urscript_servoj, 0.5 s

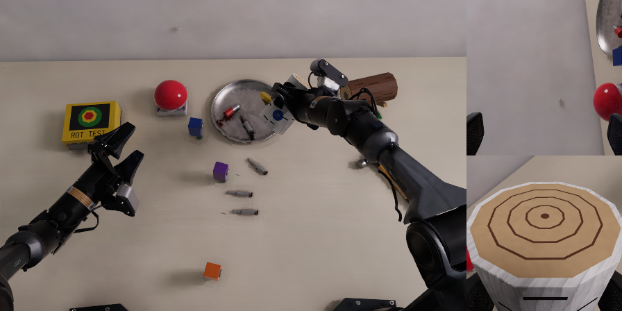R joints 10 105 -74 16 23 31, 461 -130 170, 60 32 -73, -25 -80 -55, 70. L joints 6 87 -21 47 -62 68, 341 200 214, 83 -55 -10, -7 6 -100, 97. Camera 1 1 876, 43 0 -90, -2 -100 0
servoj([0.1786, 1.8277, -1.2925, 0.2837, 0.4060, 0.5462]) # right
rq_move(76) # right
servoj([0.1066, 1.5197, -0.3636, 0.8235, -1.0841, 1.1904]) # left
rq_move(7) # left

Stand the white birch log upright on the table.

servoj([0.2422, 1.7849, -1.4346, 0.4404, 0.6141, 0.6072]) # right
rq_move(128) # right
servoj([0.0550, 1.5694, -0.4045, 0.7600, -1.0858, 1.2085]) # left
rq_move(4) # left
